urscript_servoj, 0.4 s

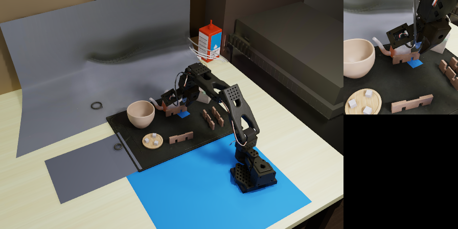R joints -16 45 -47 77 -6, 298 83 50, 25 6 -97, -96 -12 -25, 15. Camera -517 393 758, 71 -23 -66, -31 -95 0
servoj([-0.2805, 0.7773, -0.8182, 1.3485, -0.1094])
rq_move(222)

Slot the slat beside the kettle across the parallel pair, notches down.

servoj([-0.2696, 0.7955, -0.8218, 1.3329, -0.1066])
rq_move(209)
